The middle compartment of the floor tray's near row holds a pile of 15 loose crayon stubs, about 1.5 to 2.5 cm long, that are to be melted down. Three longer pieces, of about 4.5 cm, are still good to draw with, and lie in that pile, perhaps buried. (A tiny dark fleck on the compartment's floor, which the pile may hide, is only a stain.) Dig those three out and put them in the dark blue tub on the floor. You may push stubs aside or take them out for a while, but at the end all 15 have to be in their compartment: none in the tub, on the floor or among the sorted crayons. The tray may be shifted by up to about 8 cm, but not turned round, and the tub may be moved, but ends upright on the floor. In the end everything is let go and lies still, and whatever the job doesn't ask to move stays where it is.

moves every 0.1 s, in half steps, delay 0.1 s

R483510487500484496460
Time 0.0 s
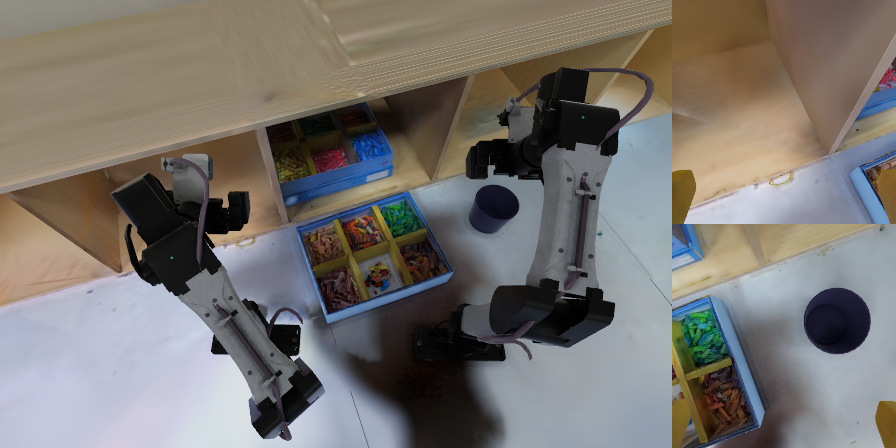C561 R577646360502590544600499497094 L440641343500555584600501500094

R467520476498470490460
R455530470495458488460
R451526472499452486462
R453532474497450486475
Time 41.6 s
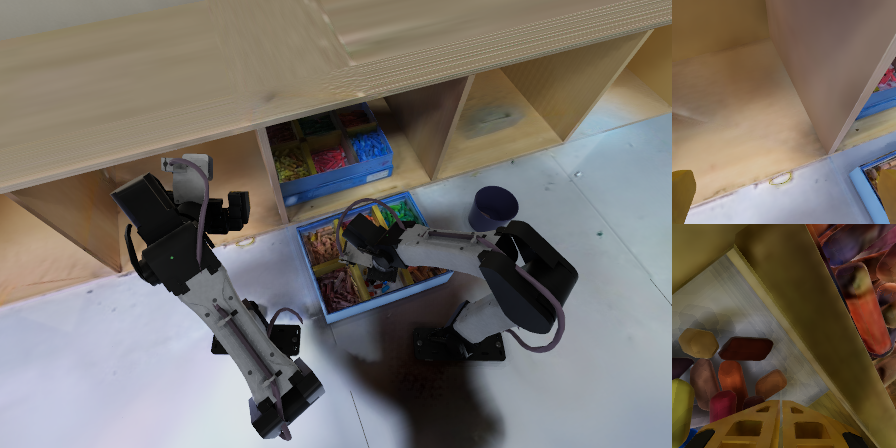C561 R527715339507594533523467592000 L440641343500555584600500500094

R472492493475524523500
R472494491475526525500
R471496487473526525500
R471496483471526525500
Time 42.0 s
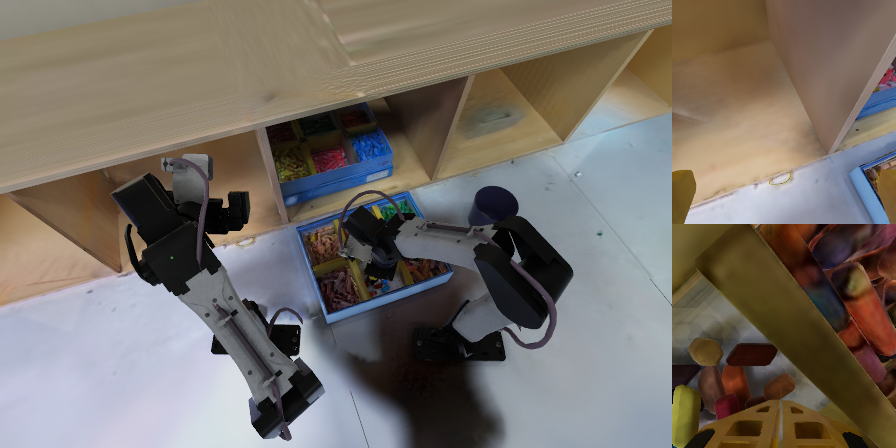C561 R525715338504597523534477591000 L440641343500555584600500500094

R469498479467526528500
R471500473469520525500
R474502465469514523500
R478500449475496517500
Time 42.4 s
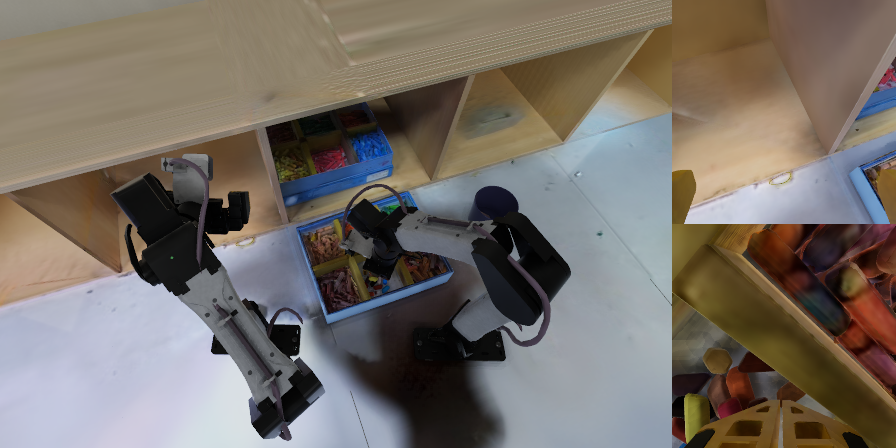C561 R524715337498599514545488589000 L440641343500555584600500500094

R481498433477482515500
R485494427481474513500
R488496424482468511500
R491498440484474509500
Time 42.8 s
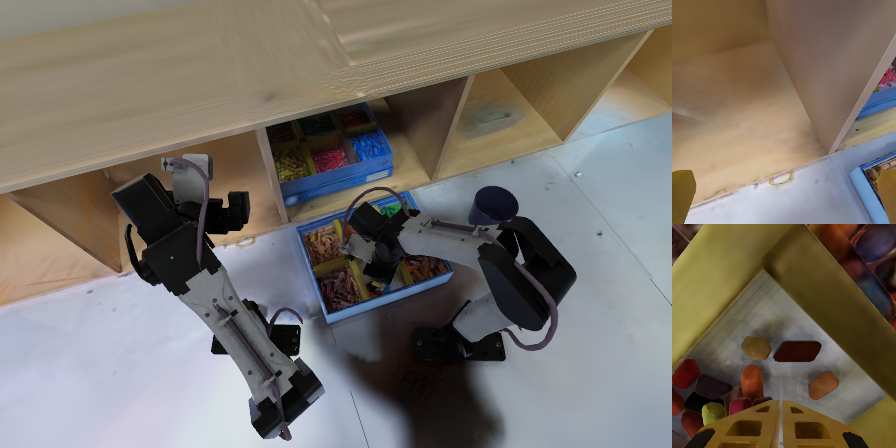C561 R523715332494599509540494591000 L440641343500555584600500500094

R496500456486484507500
R485480481492490508500
R472454501501494514500
R477438525502498510517
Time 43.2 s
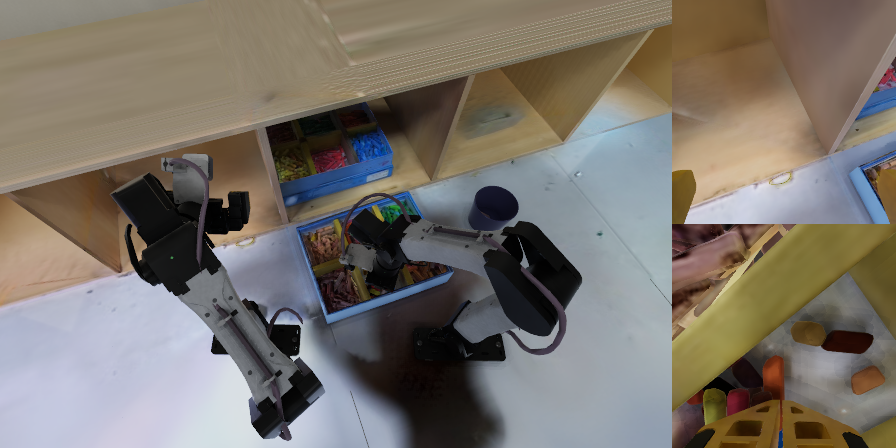C561 R523715327493600504534498594000 L440641343500555584600500500094

R480428551504502508517
R485430559506504504510
R492440552504504500500
R500456534500504494500
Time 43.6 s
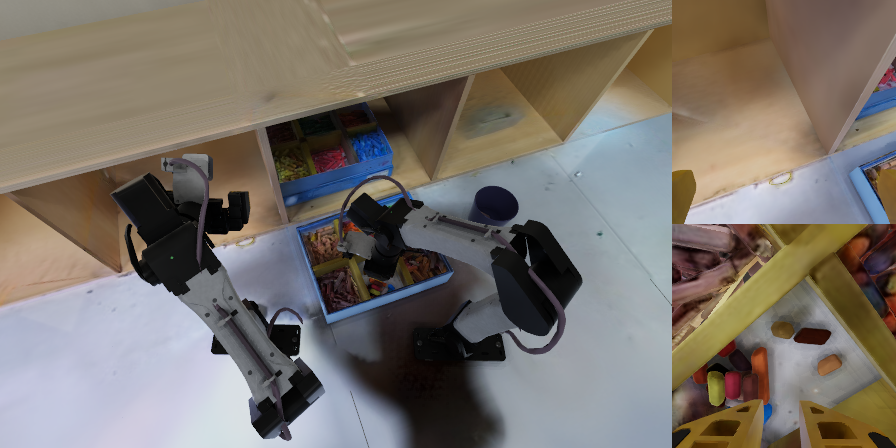C561 R522706331494600504535498594017 L440641343500555584600500500094

R501464528500504494500
R499480518500502496500
R499490512
R498496506502500500500
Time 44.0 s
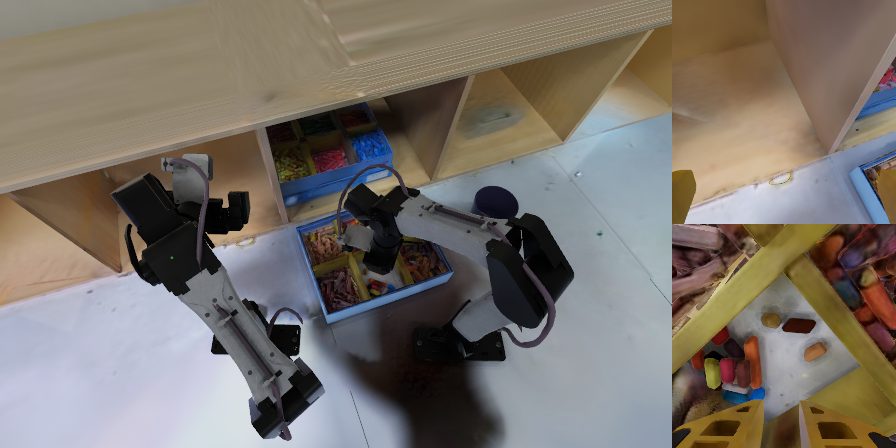C561 R522703333498600501535499594017 L440641343500555584600500500094

R500500502
R502504498498498498500
R504508494
R504508496
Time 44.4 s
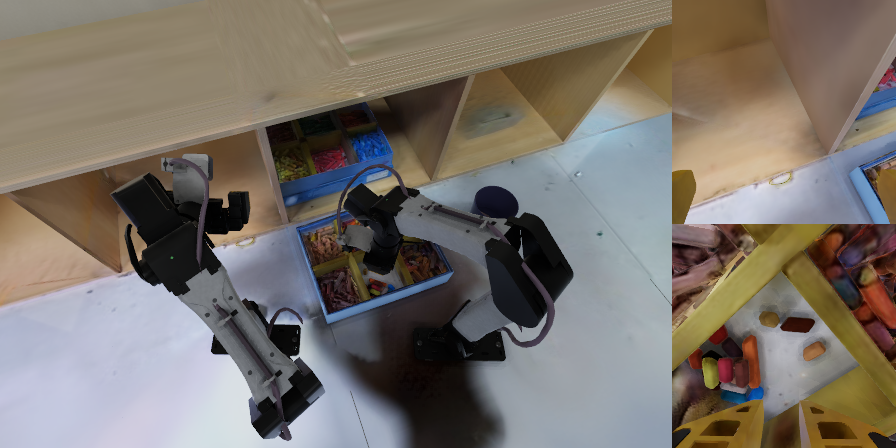C561 R523704333499600501535499594017 L440641343500555584600500500094

R504504496
hold
hold
R494502494497496514500
R486500491493494530500
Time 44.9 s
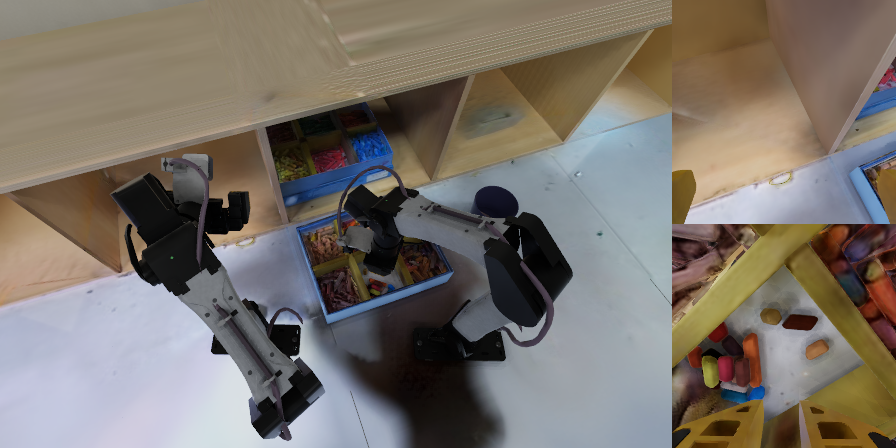C561 R523704332499600501535499594017 L440641343500555584600500500094

R479494485492490544500
R473482483493488554500
R469482479491486556500
R467486476489482555500
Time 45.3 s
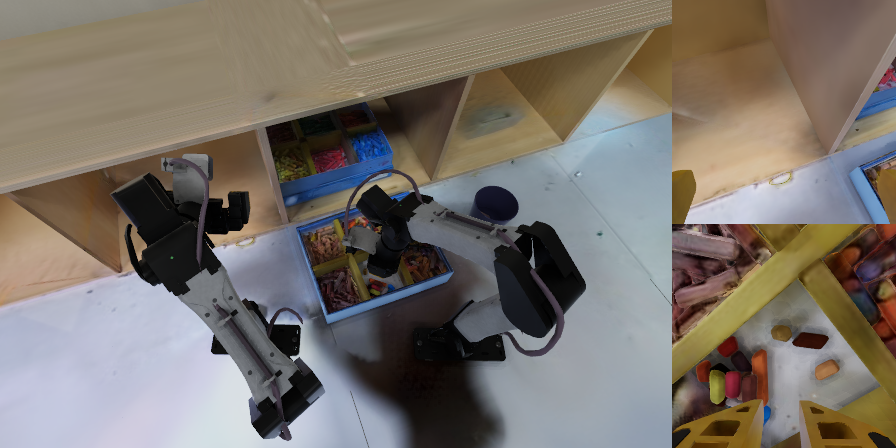C561 R521706332481598499532507594017 L440641343500555584600500500094

R475504477488486539500
R481518481489490525500
R487524487493494514500
R494530490492496508500
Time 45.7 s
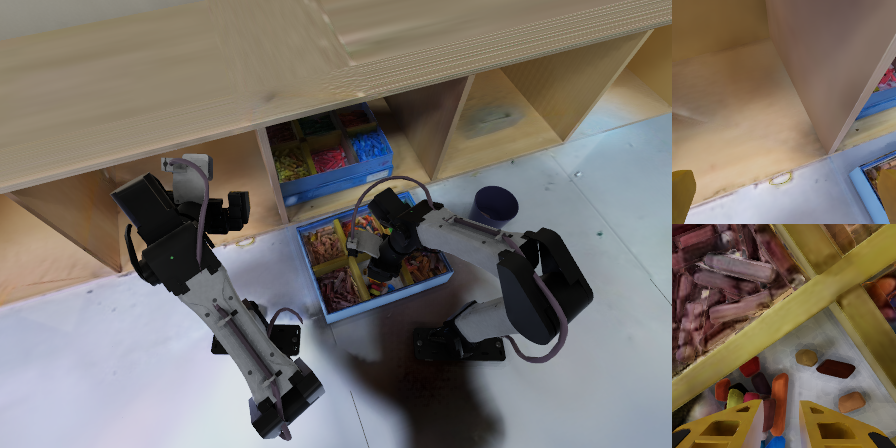C561 R519708329466594495525515596017 L440641343500555584600500500094

R498530492494498506500
R498528494494498506500
R498522496494500506500
R498518496494500506500
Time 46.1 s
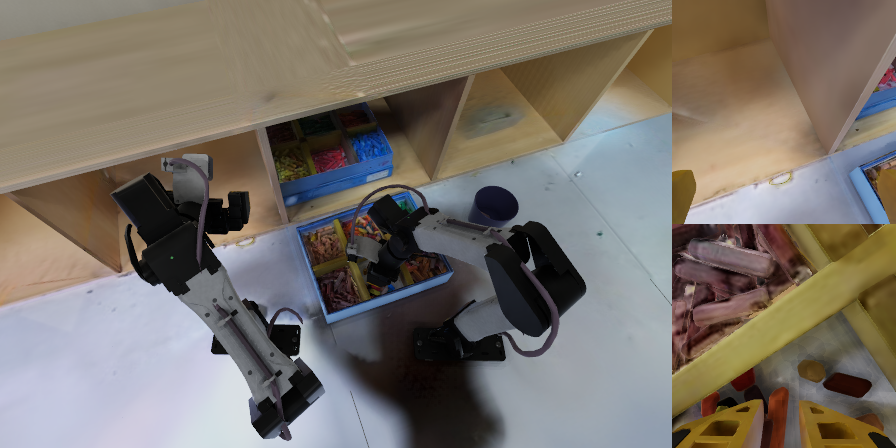C561 R518714329465593493524516596017 L440641343500555584600500500094

R496512496496500506500
R498508496496500504500
R496502504504496494500
R495496512511492483500
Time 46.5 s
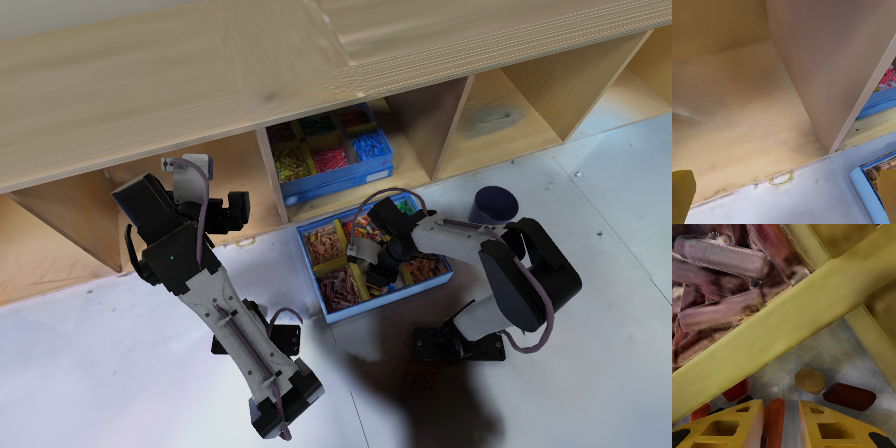C561 R518716329464593493524516596017 L440641343500555584600500500094

R501498516515490475500
R505498520517490471500
R507498520517492471500
R507496522517494471500
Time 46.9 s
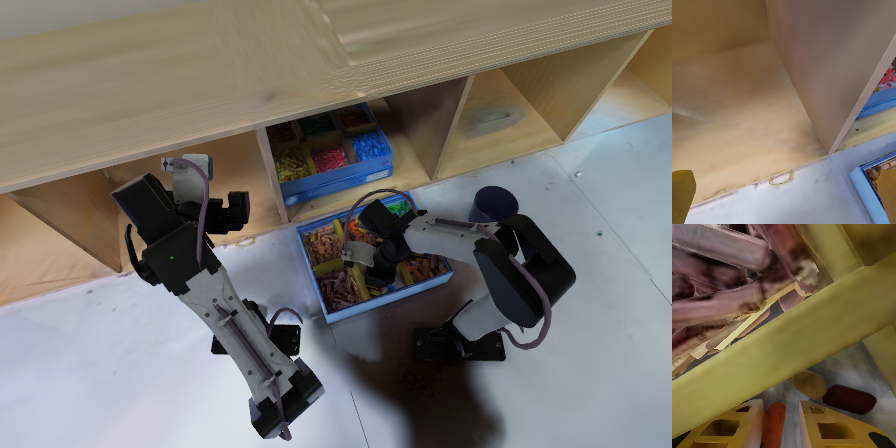C561 R519717329476597496519509598017 L440641343500555584600500500094

R507496520515498473500
R505494520515504477500
R505490518511518483500
R505488516509528488500
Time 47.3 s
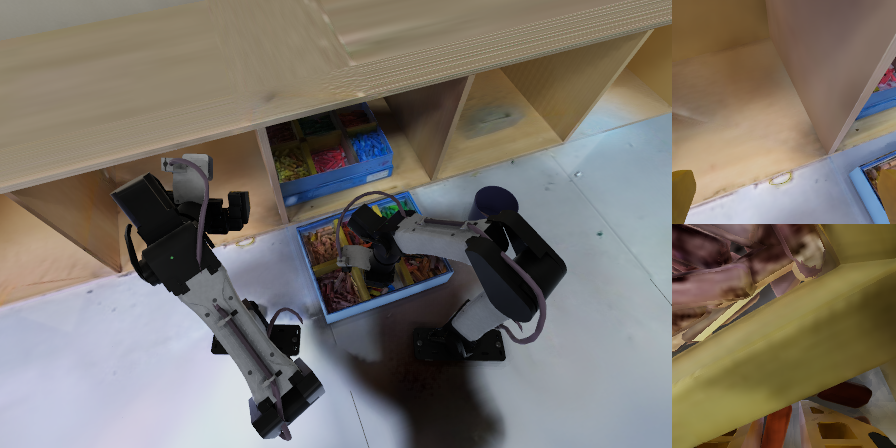C561 R521718330490599501517500599017 L440641343500555584600500500094

R503486516508534490500
R501486518508536492500
R499486518510538494500
R497486518510538494500
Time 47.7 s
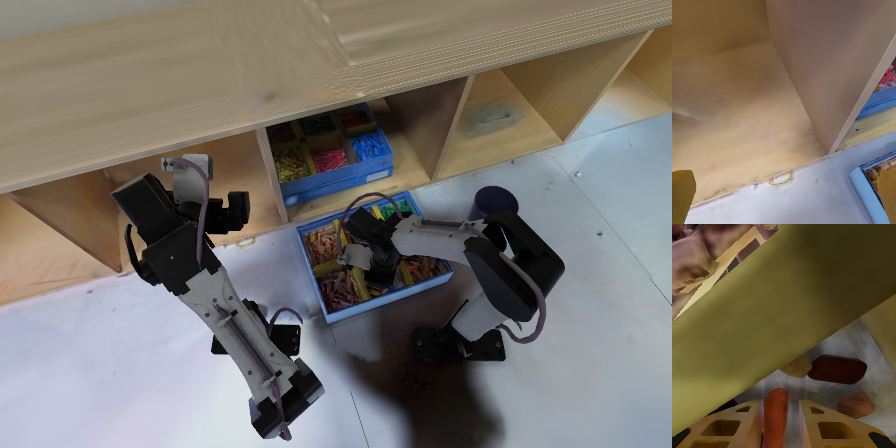C561 R523719330497600504530497595017 L440641343500555584600500500094

R497490514508530496500
R496494510506520498500
R498500506502512500500
R502504500500508498500
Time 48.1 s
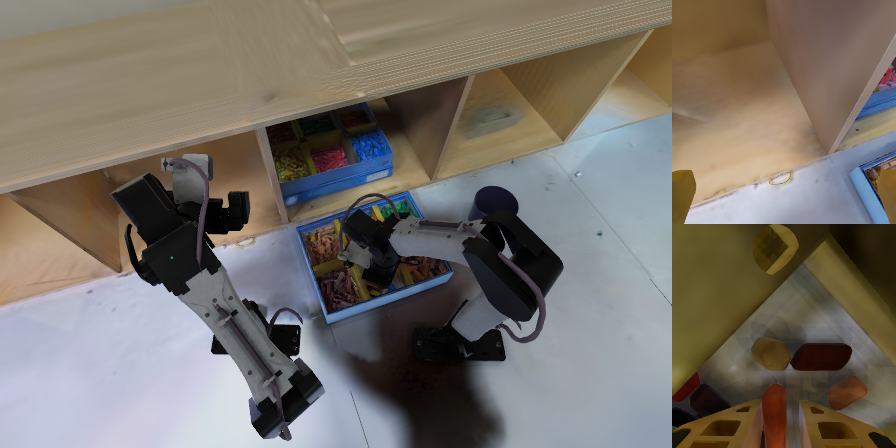C561 R524719330501600507541494591017 L440641343500555584600500500094

R504504500
R504504500
R504504498
R504504500
